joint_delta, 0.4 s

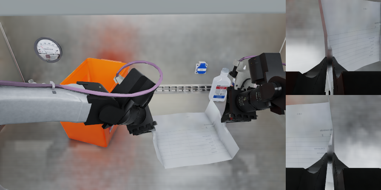R joints 3 67 50 -34 -10 6, 289 -264 145, 61 20 -77, 7 -98 -20, 9. L joints -56 90 64 -22 -18 -59, 253 -25 145, 62 -36 -70, 1 -88 47, 9. Camera -143 1 593, 78 0 -63, 0 -100 0

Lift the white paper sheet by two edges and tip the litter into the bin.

R430535398589519390491 L460607532422418476491
